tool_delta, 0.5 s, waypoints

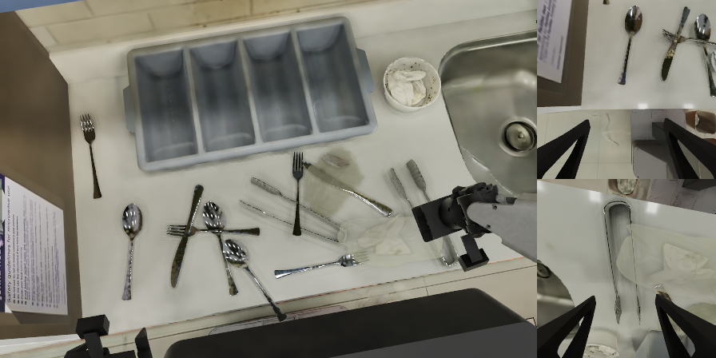R 336 907 198, 3 99 16, -94 8 -32, 75. L -268 881 -34, -8 82 56, 99 -1 16, 89. Camera 991, 0 96 29, 100 0 0

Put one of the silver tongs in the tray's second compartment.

R450500541491497496495 L500500500
